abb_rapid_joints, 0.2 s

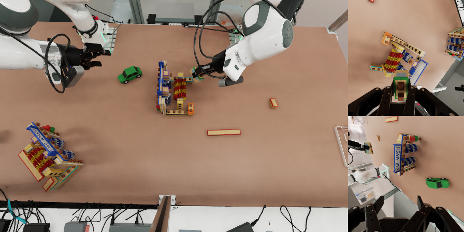R joints -3 -1 13 -116 41 88 -16, 403 -265 373, -46 59 -66, 10 -71 -70, 82. L joints 6 -1 -36 -125 -48 126 -26, 430 124 308, -12 -59 -80, 43 -75 50, 32. Camera 839 24 935, -32 0 -95, -1 100 0
T_ROB_R: MoveAbsJ [-2.6,-1.0,13.0,-115.6,41.2,87.5,-16.2], vmax, fine, tool0;
T_ROB_R: g_MoveTo 81.5;
T_ROB_L: MoveAbsJ [6.2,-1.2,-36.4,-124.8,-47.6,125.6,-26.4], vmax, fine, tool0;
T_ROB_L: g_MoveTo 31.9;

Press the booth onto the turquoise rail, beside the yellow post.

T_ROB_R: g_MoveTo 82.1;
T_ROB_L: MoveAbsJ [6.1,-7.7,-37.0,-131.2,-45.9,127.5,-40.7], vmax, fine, tool0;
T_ROB_L: g_MoveTo 0.4;
